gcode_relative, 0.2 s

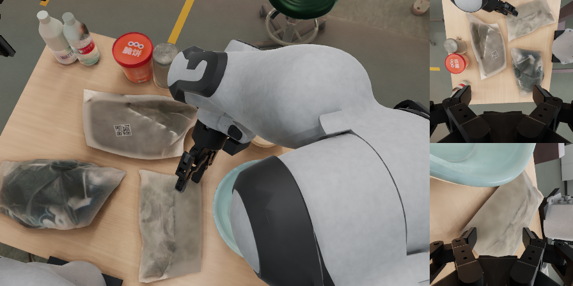R 301 91 55, -73 18 -66, -61 27 74, 64. L 336 301 483, 2 -1 -100, -100 0 -2, 85. Camera 100 -33 872, 35 11 -93, 30 -96 0

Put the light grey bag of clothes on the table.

T1 G91 G1 X11.7 Y-3.0 Z2.9 A-0.5 B-1.9 C0.0 S64.0
